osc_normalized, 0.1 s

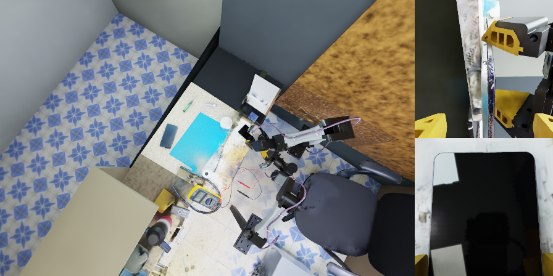R 271 -171 13, 58 -11 -81, -18 -98 0, 71. L 171 -145 7, 99 -17 0, 0 -1 100, 55. Camera 389 137 1120, 9 -14 -99, -84 -54 0

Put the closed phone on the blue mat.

[0.011, 0.008, 0.046, 0.025, -0.033, 0.000, -0.36, 0.000, 0.000, 0.000, 0.000, 0.000, 0.000, -0.20]
